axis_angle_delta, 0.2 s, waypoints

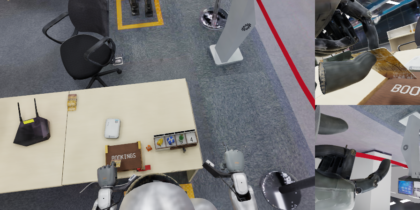R 319 -343 178, 39 -4 -92, 90 22 37, 60, tips -69 125 34, -20 212 74, -19 120 31, -40 123 35, -59 115 34. L 309 214 124, 60 5 -80, -80 -8 -60, 1, tips 45 -121 75, 39 -137 114, 16 -111 61, -1 -116 67, -23 -112 66. Camera 35 -6 1305, 46 -1 -89, -6 -100 -2

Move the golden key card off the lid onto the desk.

left position: -0.2 0.2 0.0; rotation: 0.63 -0.15 0.76 0.1; gripper: 0.0; thumb: 0.0 0.0 0.0; index: 0.0 0.0 0.0
